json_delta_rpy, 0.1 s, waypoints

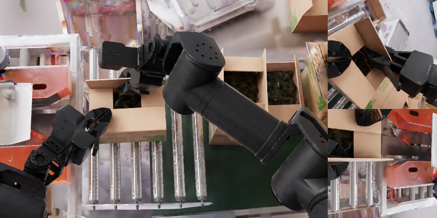R 512 55 282, 3 48 -88, 100 -7 -1, 4. L 442 103 301, 58 -55 -60, -69 -73 0, 0. Camera 151 3 1331, 27 -3 -96, -12 -99 0

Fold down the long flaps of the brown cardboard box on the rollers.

{"right": {"position": {"x": -2.4, "y": -2.4, "z": 21.9}, "rotation": {"roll": -0.3, "pitch": 0.1, "yaw": 0.2}, "grip": 0.27}, "left": {"position": {"x": -3.5, "y": 0.5, "z": -6.8}, "rotation": {"roll": 0.4, "pitch": 1.0, "yaw": -0.1}}}
